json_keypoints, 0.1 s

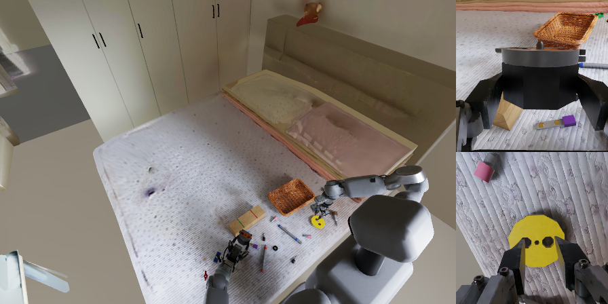R 318 -385 99, 0 5 -100, 97 -24 -1, 32. L 443 126 209, 43 -86 -27, -90 -41 -13, 64. Camera 41 520 1495, 56 -40 -73, -58 -81 0
{"right": {"points": [318.1, -390.4, 218.6, 292.6, -378.5, 99.0, 343.2, -391.0, 98.4]}, "left": {"points": [392.2, 229.5, 240.7, 405.4, 108.6, 203.5, 481.4, 142.9, 214.0]}}

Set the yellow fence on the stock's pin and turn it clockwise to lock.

{"right": {"points": [309.3, -401.1, 211.9, 285.0, -392.7, 91.8, 335.3, -407.0, 92.0]}, "left": {"points": [392.5, 229.8, 240.3, 414.6, 112.9, 204.5, 472.9, 139.2, 212.6]}}
